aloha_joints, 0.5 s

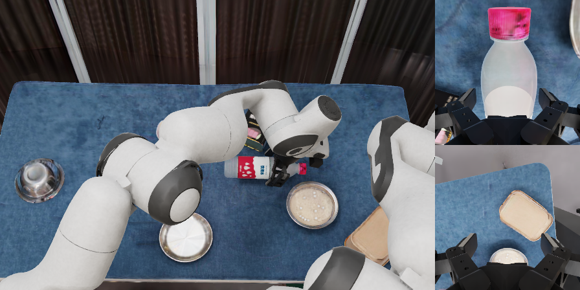R joints -15 -22 -21 -147 -10 126 27, 328 -496 241, 0 0 -100, -98 18 0, 85. L joints -31 52 -21 -81 32 111 -18, 484 -197 22, 0 35 -94, -100 2 0, 85. Camera -204 -56 1359, 50 0 -87, 0 -100 0
[-0.547, 0.908, -0.361, -1.411, 0.566, 1.938, -0.313, 1.00, -0.254, -0.390, -0.373, -2.571, -0.175, 2.200, 0.465, 1.00]

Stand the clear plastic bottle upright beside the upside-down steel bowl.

[-0.540, 0.890, -0.367, -1.433, 0.564, 1.944, -0.315, 0.95, -0.254, -0.390, -0.373, -2.571, -0.175, 2.200, 0.465, 1.00]
